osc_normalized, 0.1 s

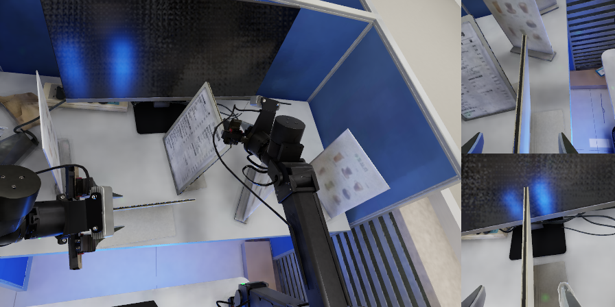R 408 -258 323, 84 28 -46, 14 -94 -31, 53. L 195 17 321, 21 -86 -47, -95 -7 -29, 52. Camera 10 -7 878, 46 -33 -82, -15 -94 30

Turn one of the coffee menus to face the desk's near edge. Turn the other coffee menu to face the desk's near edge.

[0.000, 0.000, 0.000, 0.000, 0.000, 0.000, -0.18, 0.002, -0.003, -0.011, 0.004, 0.005, 0.000, -0.18]
